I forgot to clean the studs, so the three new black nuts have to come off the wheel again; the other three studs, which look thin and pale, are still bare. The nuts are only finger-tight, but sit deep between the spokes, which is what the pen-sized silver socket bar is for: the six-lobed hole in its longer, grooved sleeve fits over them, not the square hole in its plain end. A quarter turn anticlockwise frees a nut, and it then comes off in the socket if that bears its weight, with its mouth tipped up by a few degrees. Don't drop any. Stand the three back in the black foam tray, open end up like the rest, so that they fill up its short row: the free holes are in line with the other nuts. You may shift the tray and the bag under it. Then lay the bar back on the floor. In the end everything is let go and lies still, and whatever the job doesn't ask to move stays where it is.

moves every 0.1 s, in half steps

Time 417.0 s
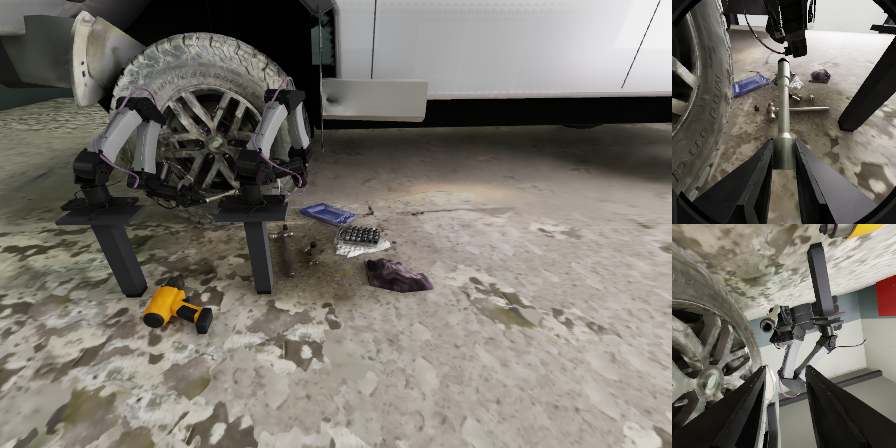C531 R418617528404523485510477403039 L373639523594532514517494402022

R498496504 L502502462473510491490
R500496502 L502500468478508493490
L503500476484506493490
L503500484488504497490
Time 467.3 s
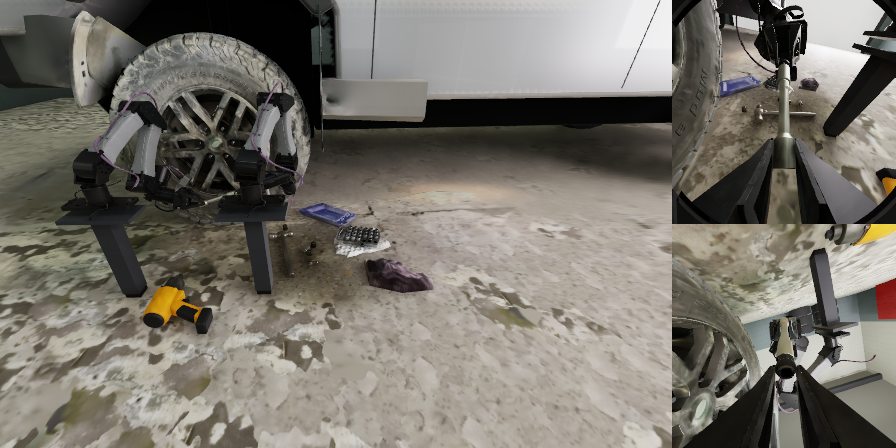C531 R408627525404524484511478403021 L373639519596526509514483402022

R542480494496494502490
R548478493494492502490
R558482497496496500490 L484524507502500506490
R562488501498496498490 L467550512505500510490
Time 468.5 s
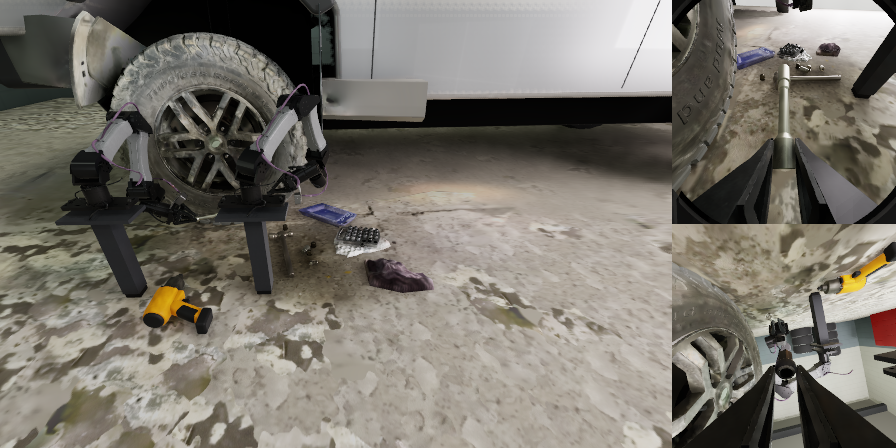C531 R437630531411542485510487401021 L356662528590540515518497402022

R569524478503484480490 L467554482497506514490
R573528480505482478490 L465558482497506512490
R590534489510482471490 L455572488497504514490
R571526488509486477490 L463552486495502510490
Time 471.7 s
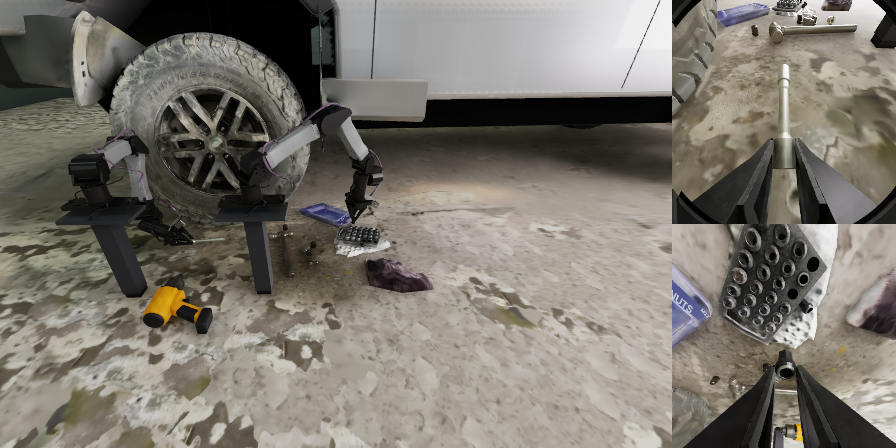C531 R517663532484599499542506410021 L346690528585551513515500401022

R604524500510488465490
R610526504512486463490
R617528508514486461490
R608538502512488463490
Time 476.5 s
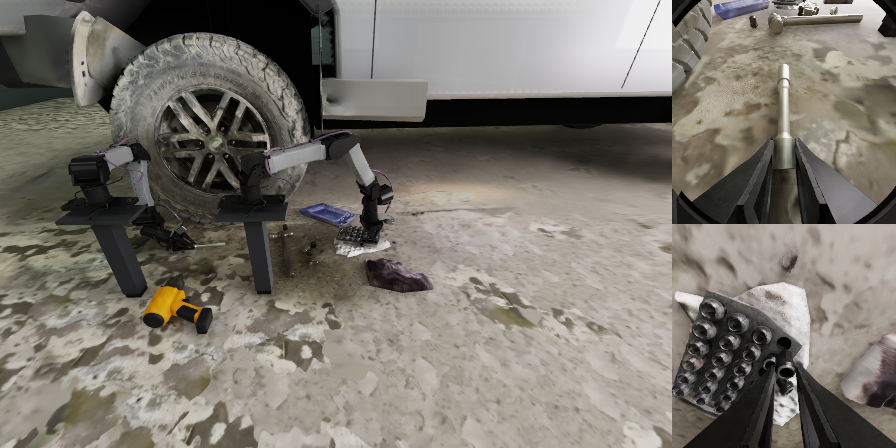C531 R538686530509599508537504407020 L346697528585550514515501401022

R513504509 L500512500
R517498511504502496490 L500510498
R517496511504502496490 L498512494
R517494511504502494490 L498512494496500506490
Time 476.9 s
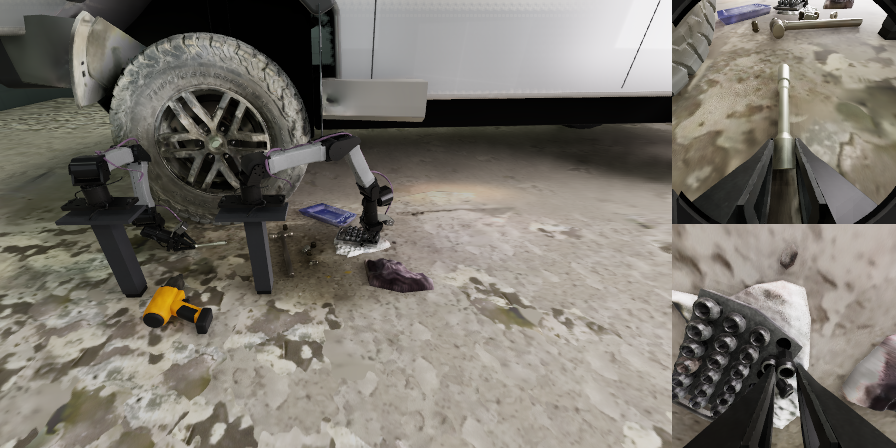C531 R538687530509599508537504407020 L347697529587548514515502401022

R515494509 L498512494496500506490
R515496509 L498512494496500506490
R512496507 L498512494496500506490
R510496507 L498512494496500506490
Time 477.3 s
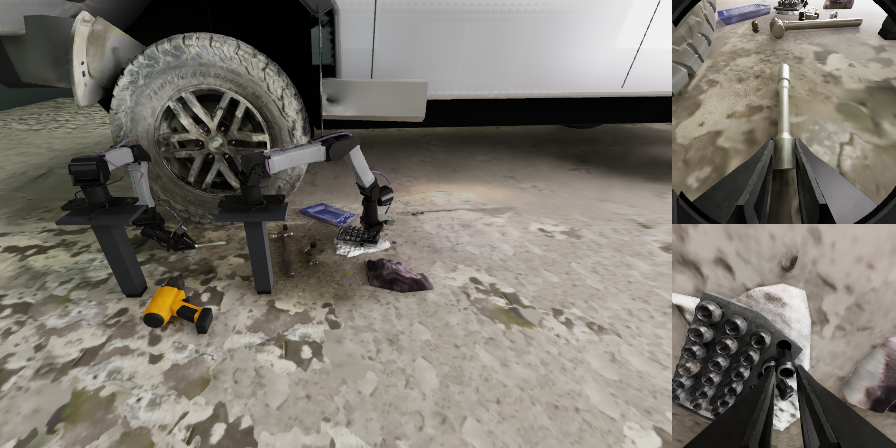C531 R539687530510599509537504407020 L347697529587548514515502401022

R510496505 L498512494496500506490
R508496504 L498510494496500506490
R506496504 L496510494498500506490
R502498502 L496510494498500506490
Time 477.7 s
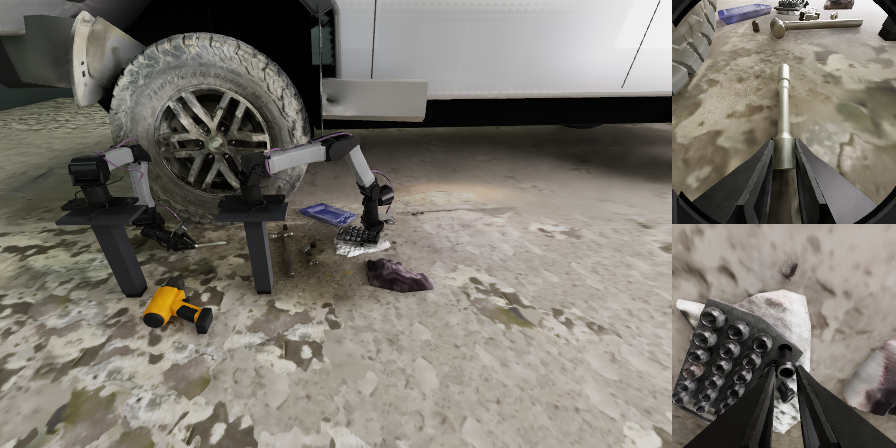C531 R540687531511599509537505407020 L347697529587548514516501401022

L496510494498500506490
L498510494498502506490
L496510494498502506490
R500502500 L496510494498502506490
R500504500 L496510494498500506490
R500506500 L498510494498502506490
R500508500 L498508494
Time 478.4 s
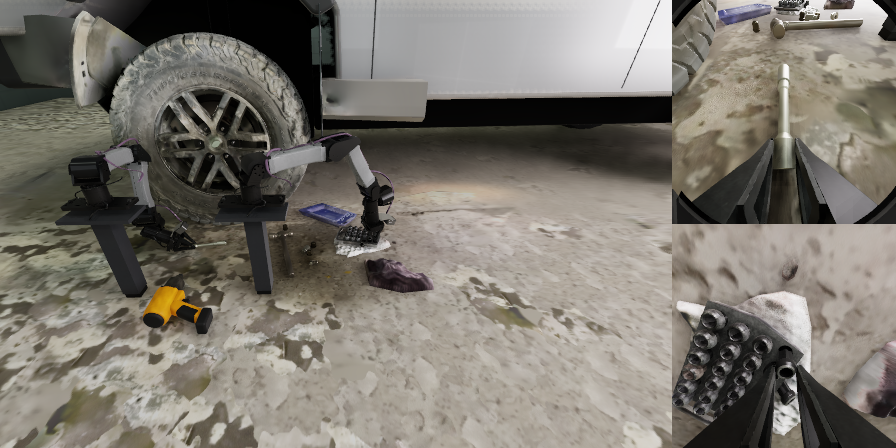C531 R540687531511599510537505407020 L347697529587548514516501401022

R500510500 L498508494
R500510500 L496508496
R500510500 L498508496
R498508500 L498508496
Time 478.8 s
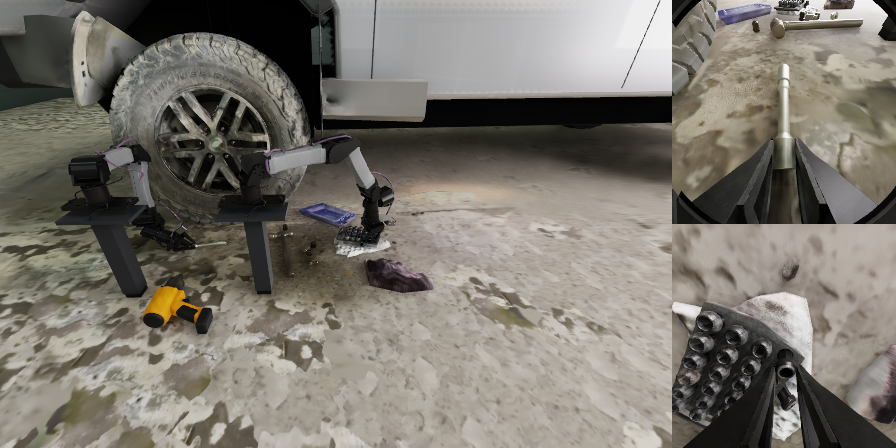C531 R541689532512599510537505407020 L347697529587548514516501401022

R498508498 L498508494
R496510498 L496508496
R496510496 L496508496
R494508496 L498508496
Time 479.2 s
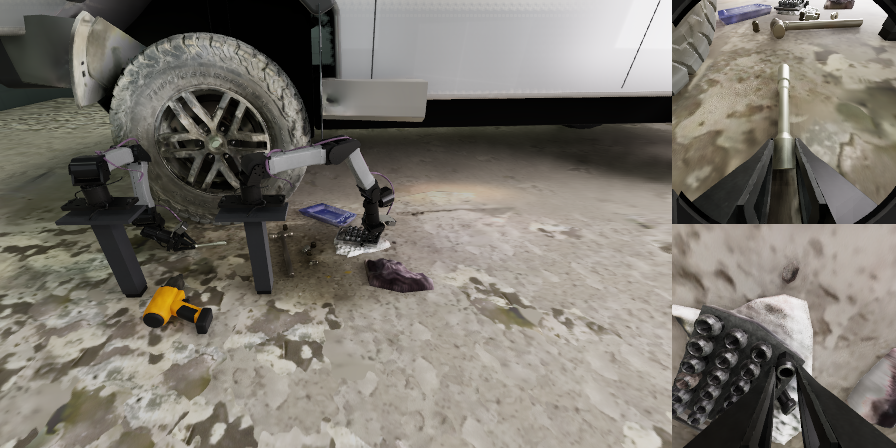C531 R541689532512599510537505407020 L347697529587548514516501401022

R492506494 L498508496
R492506496 L498508496
R492506496 L496508496
R492506494 L496508496
R494506494 L496508496
R494506494 L498508494
R494506496 L498508494
R494506496 L498508496
R494504496 L498508496
R494504496 L498508496
R494502498 L496508496
R494502498 L496508496
R494502498 L496508496
R496502496 L498508494
R496502496 L498508494
R496504496 L498508494
R494502498 L498508496
R494502498 L498508496
R494502498 L498508494
R496502496 L496508496
R496502496 L496508496
R496502498 L498508496
R494502498 L498508494
R496502498500500502514 L498508494498500504525
R496502496500500502506 L496508496498500504525
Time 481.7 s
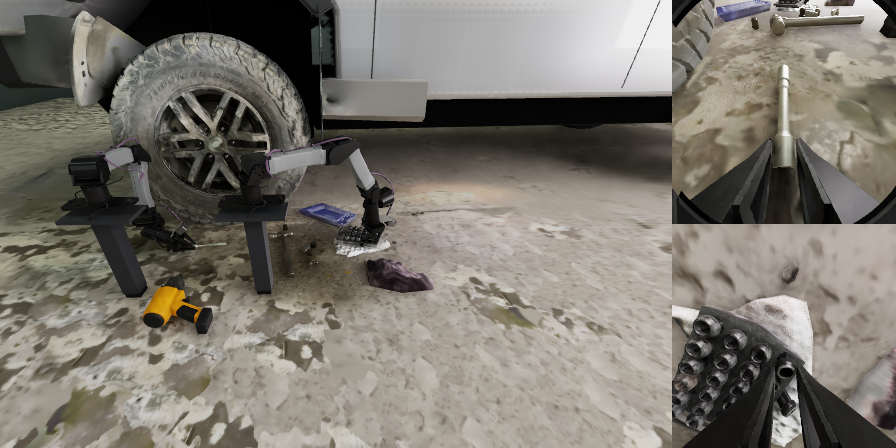C531 R541690532513599510537505407021 L346697529586549514516501401025

R496502498 L498506496498500504520
R496502500 L498498504
L498498504
L496498504
L498498504
R498500498 L498498504
L498498504
L496498504
L496498504
R506488504 L496494504
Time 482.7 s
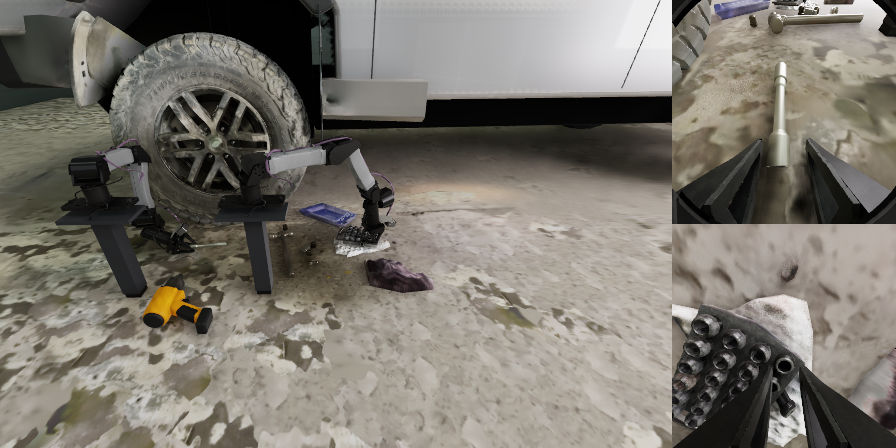C531 R541690531512599510536505407027 L346698527586550514515501401045

R515478509502500498500 L496488504
R521470513504500494500 L496480504
R527466517506498492500 L494470504
R527462517506498492500 L490456509
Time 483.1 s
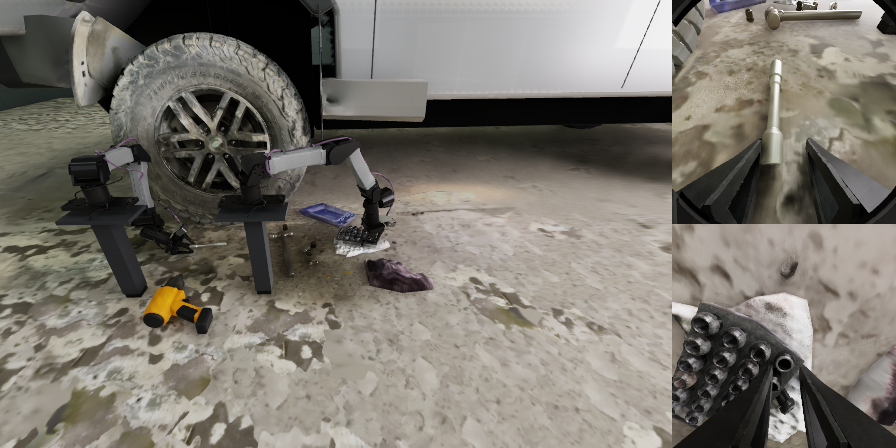C531 R541689531511599509536505407027 L346698525584553512515498401045

R527460517506500492500 L489442515
R527454517506498492500 L485420523508500494500
R529448518506498492500 L484404529510500491500
R529440518506500492500 L481392527512502491500
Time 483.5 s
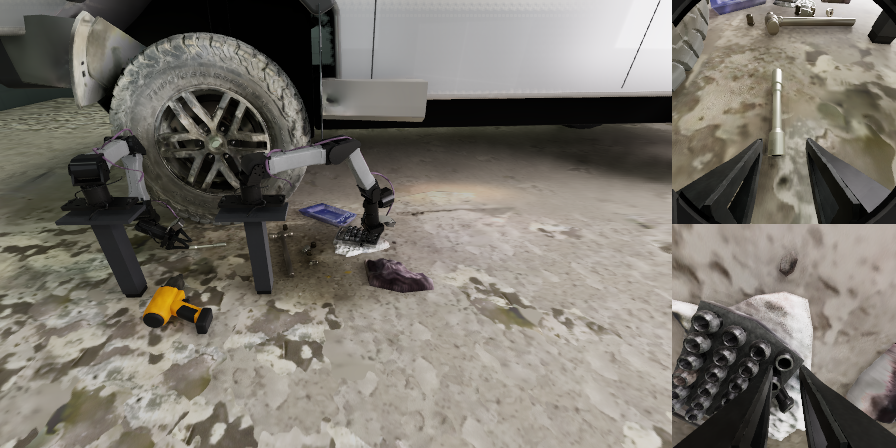C531 R540689531510599509536505407027 L344691524583555511516497401045

R531432520505498490500 L481388525509502489500
R535434520505500490500 L487410519509502489500
R537432522505500488500 L489410515507500490500
R541430522507500486500 L490406509505500490500
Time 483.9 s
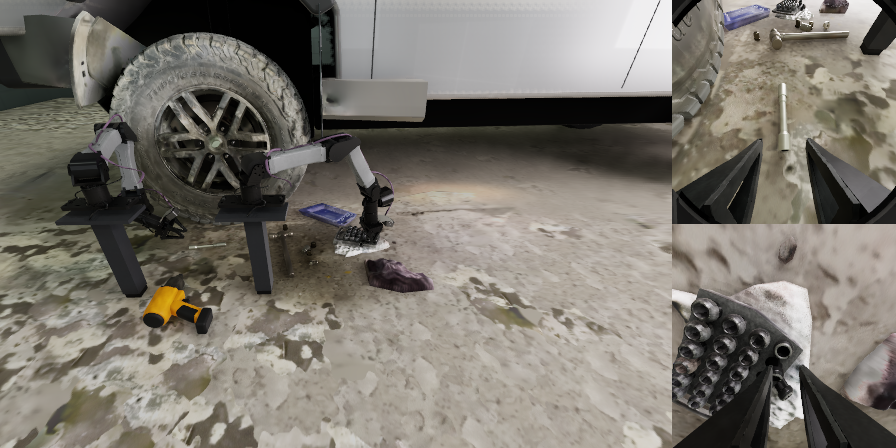C531 R538688530506599508536505407027 L341679526583555512515499401045

R535426518505500488509 L490410509505500490500
R535424516505500488509 L491420519507500490500
R545422522515486477506 L495444520507500490500
R555418523526474467500 L501460512505500490500
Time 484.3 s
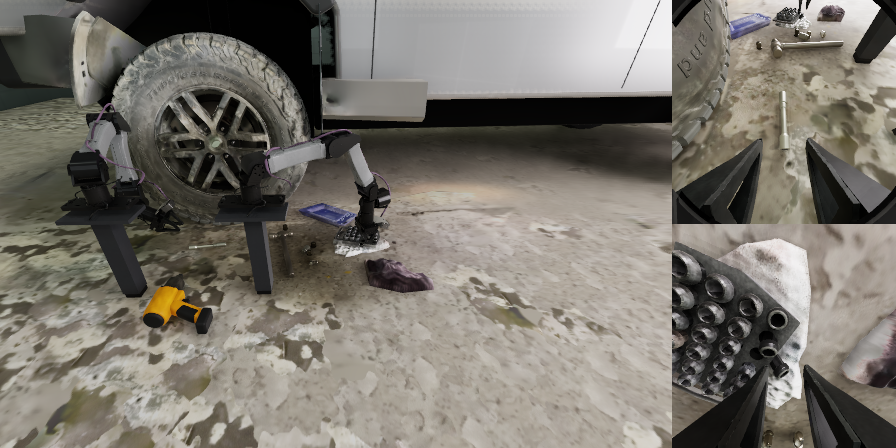C531 R530686525499600505538505408035 L339670526583554512515499401045

R564418527534462458500 L503468510505500490500
R580420530541458452500 L503470512505500490500
R588420535543454448500 L503470516507498490500
R590418541545452445500 L501470518507498490500
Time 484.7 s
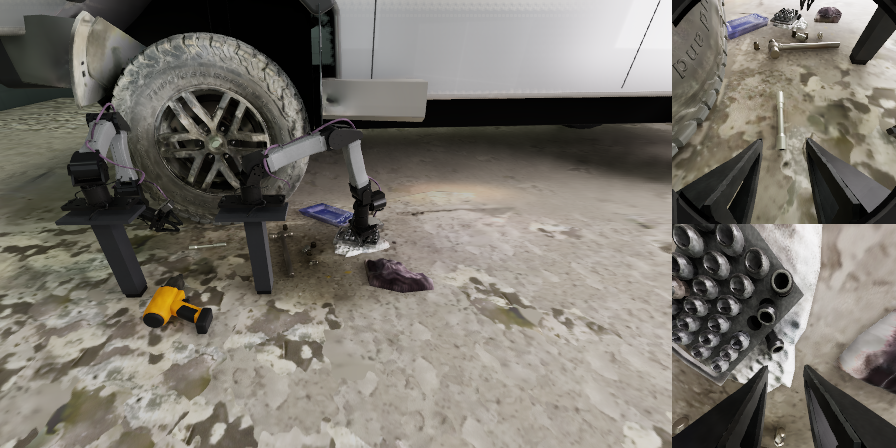C531 R525685520500599516553514417035 L339670525583554511514498401045

R588418541545450445500 L501472520508498492500
R588418541545450445500 L503476516508498492500
R586420537545450445500 L505484510504498492500
R582422534545448445500 L504492504502498494500
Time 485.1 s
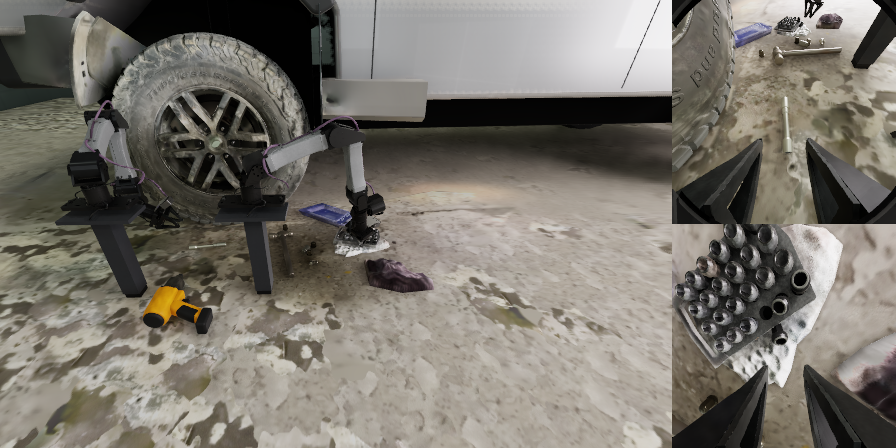C531 R524684518502595532570521432035 L339667527585551513515501401045

R578424528543448446500 L502496500
R576426526543448444500 L500500500
R571432522543448444500
R565440518541448446500
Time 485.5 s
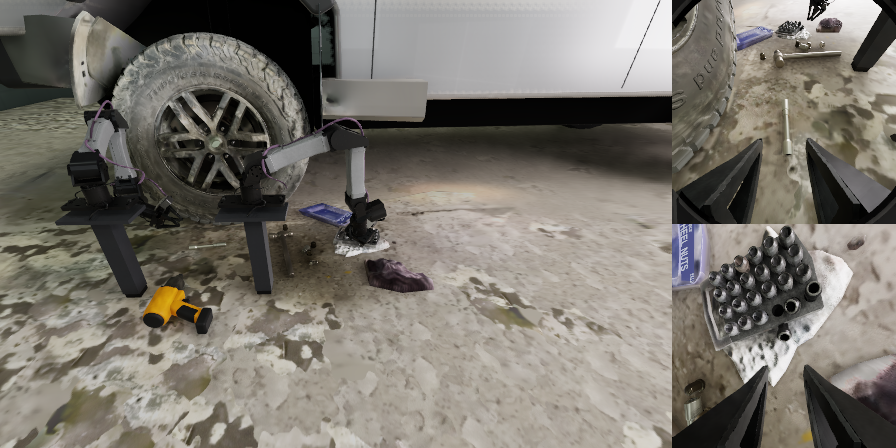C531 R524683516504587548585523452035 L339666527586550513515501401045

R557452511539448448500
R544466504537448452500
R532482498536446454500
R524490497536446456500
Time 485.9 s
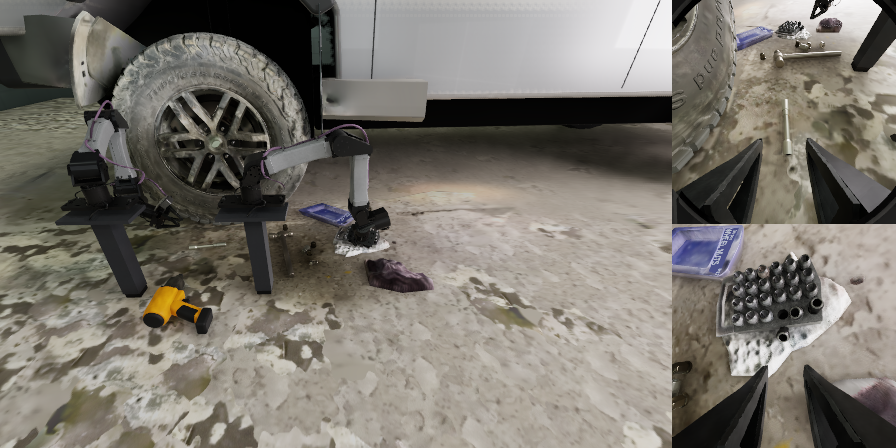C531 R526683513502578562595517475035 L339666527586550513515501401045

R526482505528460462500
R525482509526462465500
R525484513524466467500
R527490511522466469500
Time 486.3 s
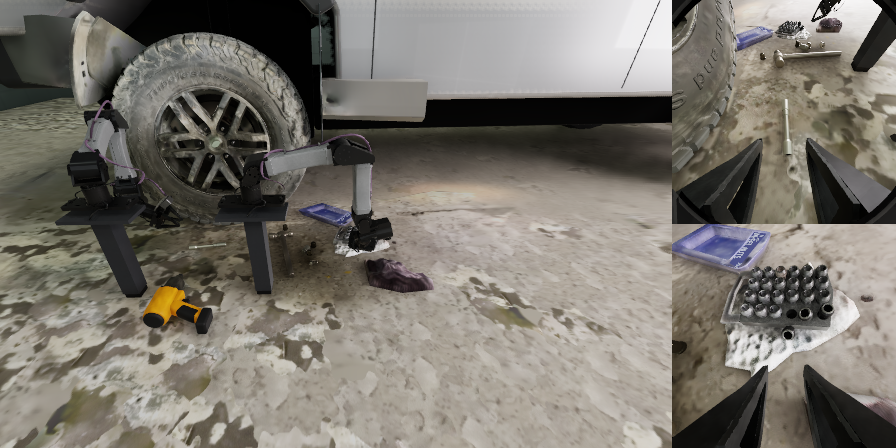C531 R526685512497571570599510493035 L339666527586550513515501401045

R523488509519476473500
R525486511513486477500
R529484518511492479500
R533486522509494481500
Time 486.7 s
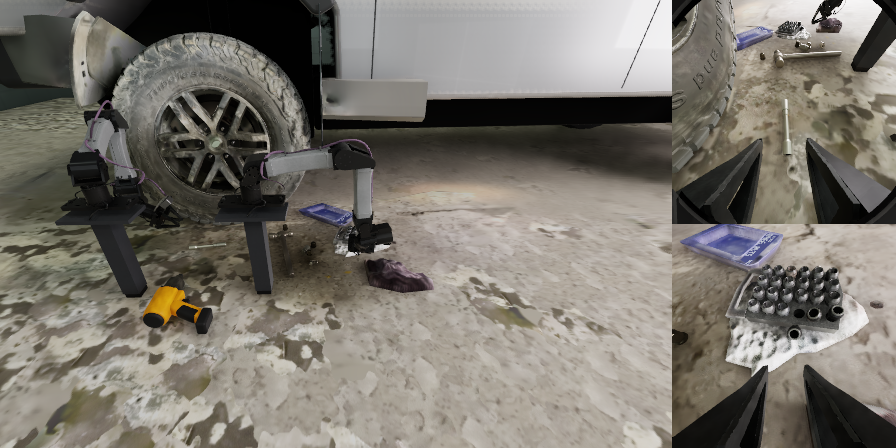C531 R524686512495569572600508499035 L339666527586550513515501401045

R537490524509496481500
R537488526507496482500
R535484526507496482500
R537480522507496482500
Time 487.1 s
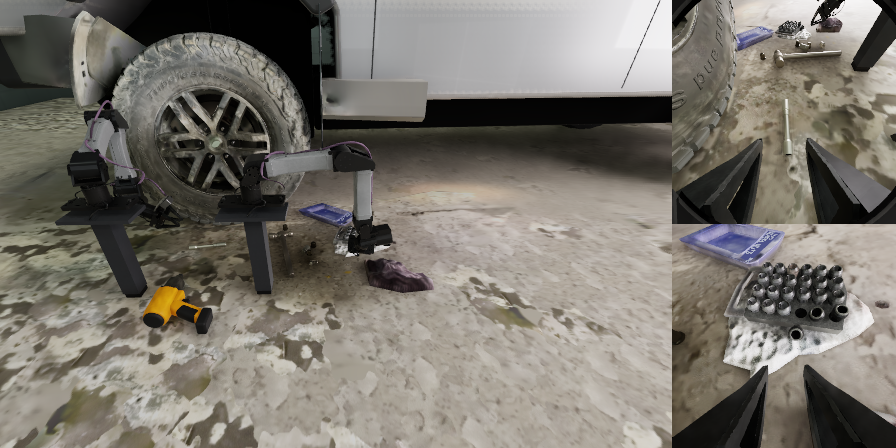C531 R524688513494569573600508500035 L339666527585550514515501401045

R539480520507496482500
R541480518507498482500
R537480516507498482500
R531480514507498484500
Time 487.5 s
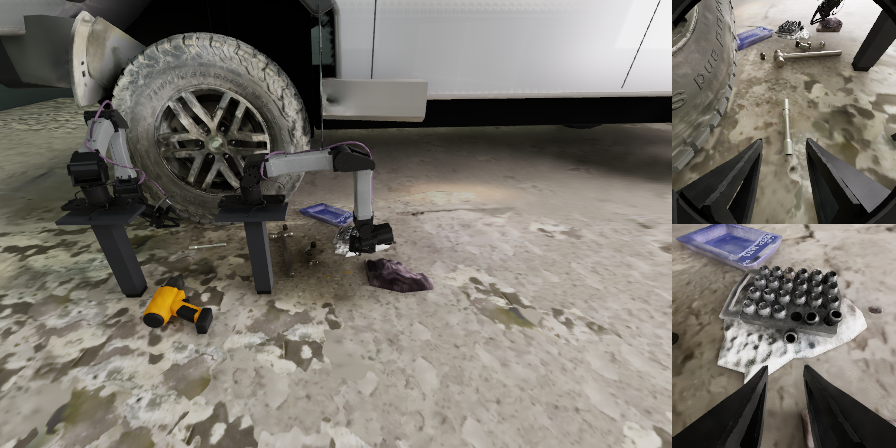C531 R526687514496568573600506501035 L339666527585550514515501401045

R525484513505498488500
R519486509504498492500
R516488505502500494500
R512490501
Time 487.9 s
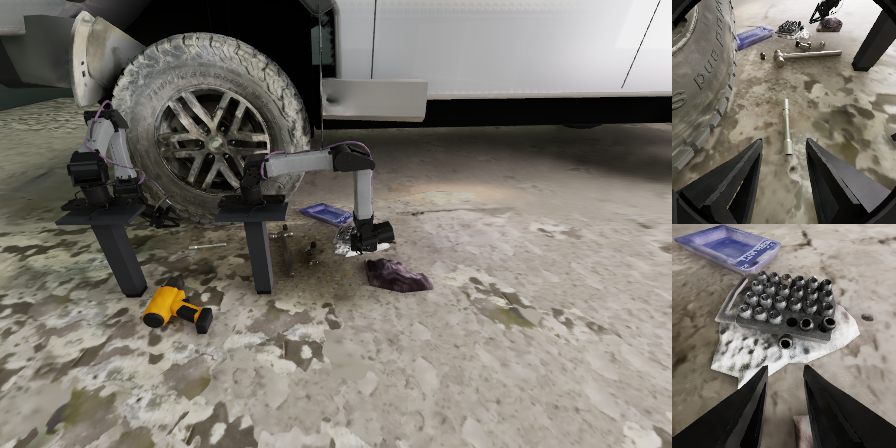C531 R527687515498567575600502502035 L339666527585550514515501401045

R508492500
R506492500
R506494500
R504494500
R504494500
R504494500
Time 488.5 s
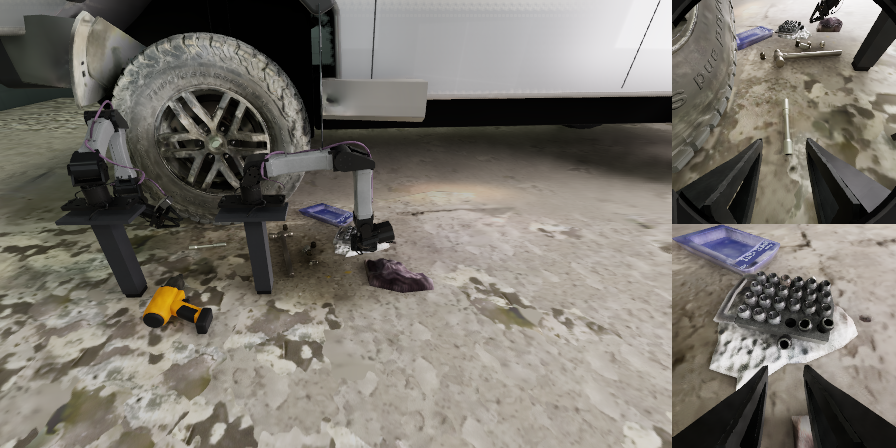C531 R528686515498567575600501502035 L339666527585550514515501401045

R504494500
R504496500
hold
hold
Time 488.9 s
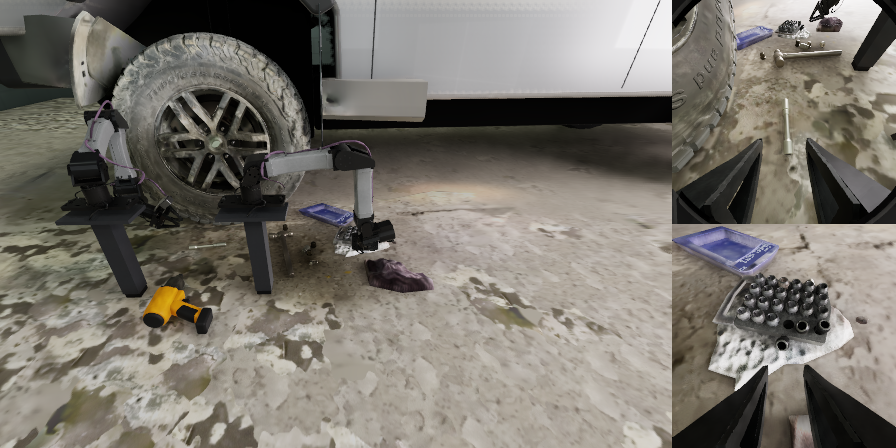C531 R529685515499566575600500502035 L339666527585550513515501401045

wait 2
R510506503494514498500
R523512509488528497500
R517516513484534497500
R517516517482534497500
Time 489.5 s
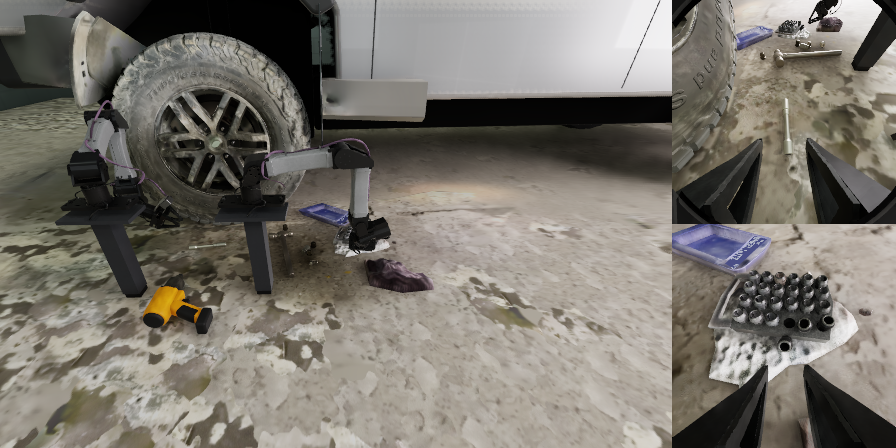C531 R527687516503569572600503494035 L339666527585550513515501401045

R515514515482530497500
R519514513486526495500
R521510509488520495500
R518510507492514494500
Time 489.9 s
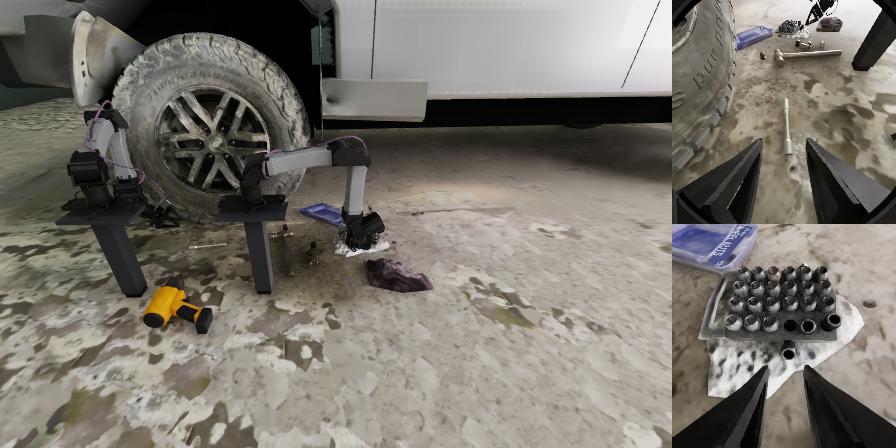C531 R526689520509574567598503483035 L339666527585550513515501401045

R512512505494508496500
R508512506496504496500
R506516508496502496500
R509520510496500494500
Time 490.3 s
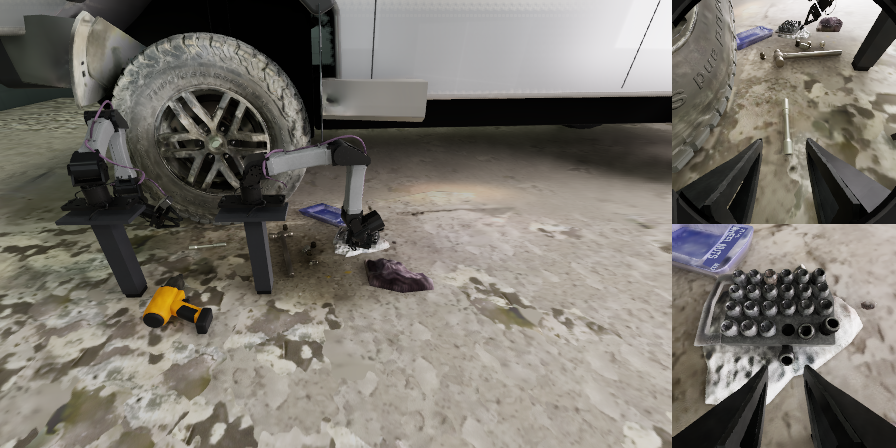C531 R526689521510574566598503481035 L339666527585550513515501401045

R506520506496500496500
R500522500
R492526492
R487528491494502500500
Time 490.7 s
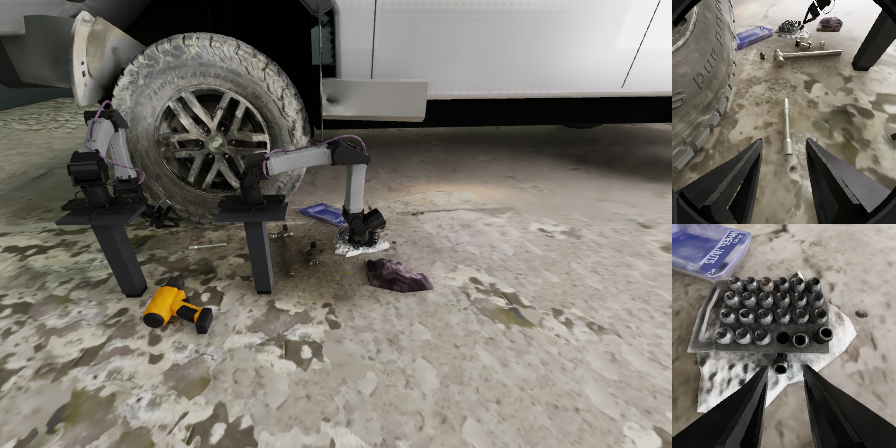C531 R529688523511574567598501482035 L339666527585550513515501401045

R487528491494502500500
R487528491494502500500
R488526493
R488522493
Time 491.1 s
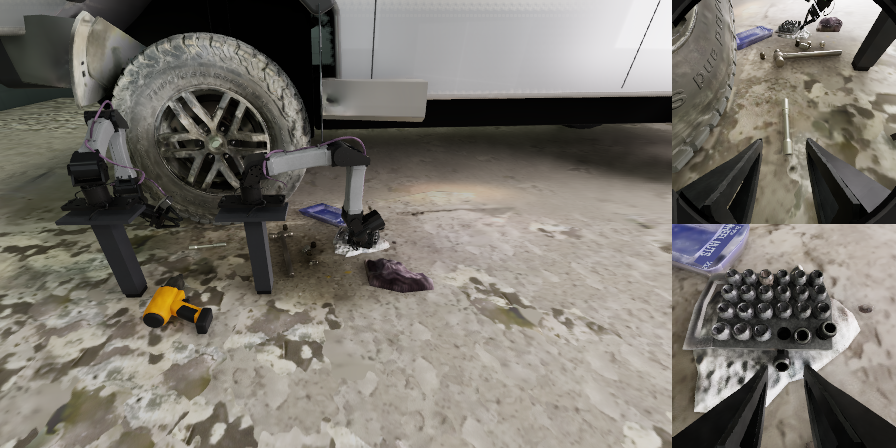C531 R528690523512575565598501481035 L339666527585550513515501401045

R494512496
hold
R504498502
hold
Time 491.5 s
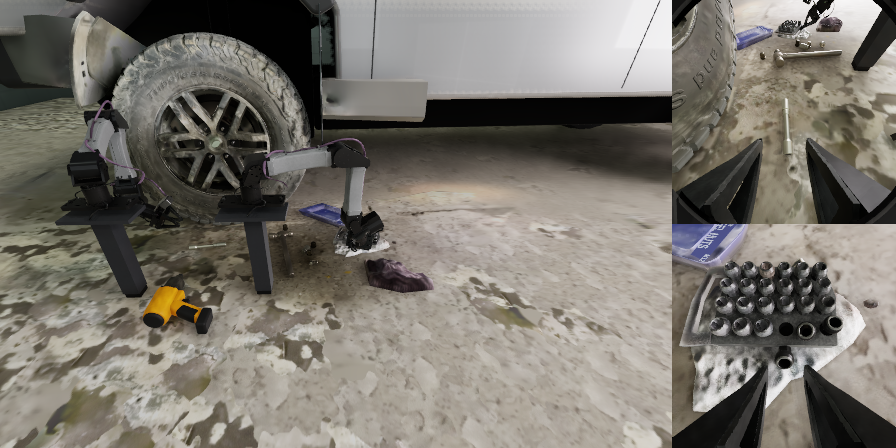C531 R527691522512575565598501481035 L339666527585550513515501401045

hold
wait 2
R496502504
R495504510
R497508512
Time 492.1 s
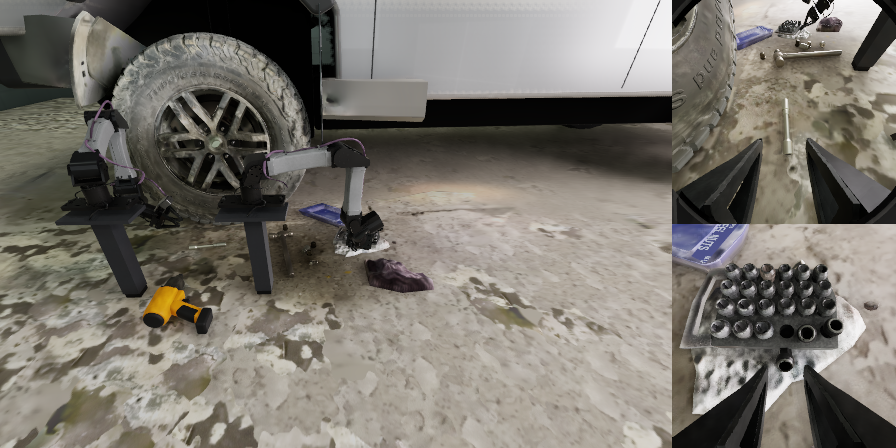C531 R527691523512575565598500481035 L339666527585550513515501401045

R499510512
R500512508
R502512504
R502508502500502502494
